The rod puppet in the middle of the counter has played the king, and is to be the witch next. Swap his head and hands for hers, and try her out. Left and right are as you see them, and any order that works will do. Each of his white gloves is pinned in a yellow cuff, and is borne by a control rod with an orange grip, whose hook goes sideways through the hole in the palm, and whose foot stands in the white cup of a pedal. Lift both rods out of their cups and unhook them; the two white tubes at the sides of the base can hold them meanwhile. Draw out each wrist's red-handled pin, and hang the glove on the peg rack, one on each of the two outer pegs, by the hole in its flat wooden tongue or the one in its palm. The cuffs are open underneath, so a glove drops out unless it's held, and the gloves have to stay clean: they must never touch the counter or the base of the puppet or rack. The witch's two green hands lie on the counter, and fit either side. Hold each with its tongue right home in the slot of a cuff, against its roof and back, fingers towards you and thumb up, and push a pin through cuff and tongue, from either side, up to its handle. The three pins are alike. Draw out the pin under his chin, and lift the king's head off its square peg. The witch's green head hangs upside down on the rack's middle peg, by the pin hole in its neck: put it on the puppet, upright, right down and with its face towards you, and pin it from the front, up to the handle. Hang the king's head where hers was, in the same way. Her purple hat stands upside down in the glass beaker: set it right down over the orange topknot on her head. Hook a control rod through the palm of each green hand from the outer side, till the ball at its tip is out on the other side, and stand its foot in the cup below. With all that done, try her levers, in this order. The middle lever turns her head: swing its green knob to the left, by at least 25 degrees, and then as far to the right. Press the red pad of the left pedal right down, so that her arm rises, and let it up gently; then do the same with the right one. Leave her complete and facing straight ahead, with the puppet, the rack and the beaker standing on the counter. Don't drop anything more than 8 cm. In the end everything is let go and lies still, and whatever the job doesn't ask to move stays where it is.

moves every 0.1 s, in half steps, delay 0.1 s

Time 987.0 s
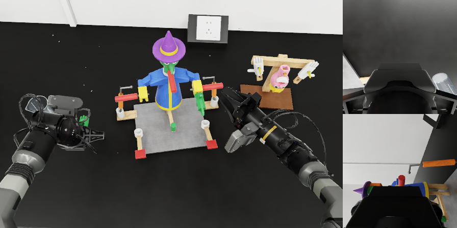C561 R541660358435495576497600504029 L444688336499595530400498503016

L510502477492546499490
L510510479492548499490
L510516477492548499490
L512520477494548497490
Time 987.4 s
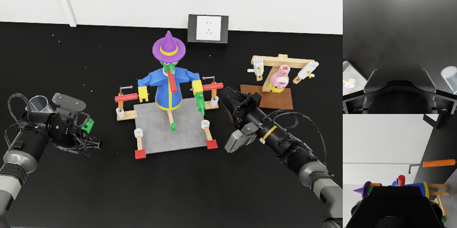C561 R541660358435495576497600504029 L444688334506596527404498527016

L512524477494546497490
L514524478497546494490
L514524480499546494490
L514522482501548494490
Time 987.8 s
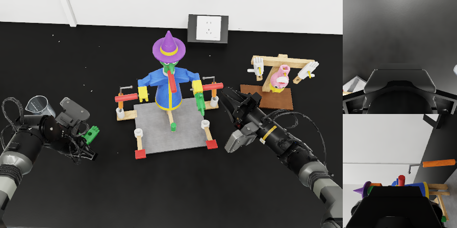C561 R541660358435495576497600504029 L445691330512597522414500551016

L515518486503546494490
L517516486505546491490
L517514486505546491490
L517510486505540489490
